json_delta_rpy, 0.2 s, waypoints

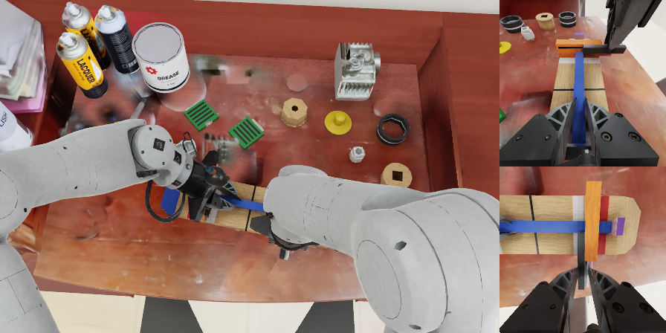R 315 -75 60, 0 0 -100, -15 -99 0, 17. L 397 32 44, -10 -65 -75, -99 15 0, 18. Camera 103 -12 972, 38 2 -93, 6 -100 0

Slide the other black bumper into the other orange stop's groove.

{"right": {"position": {"x": 2.3, "y": -0.4, "z": -0.1}, "rotation": {"roll": 0.0, "pitch": -0.1, "yaw": -0.6}, "grip": 0.37}, "left": {"position": {"x": -0.3, "y": 0.1, "z": 0.1}, "rotation": {"roll": 0.1, "pitch": -0.3, "yaw": 0.3}, "grip": 0.00}}
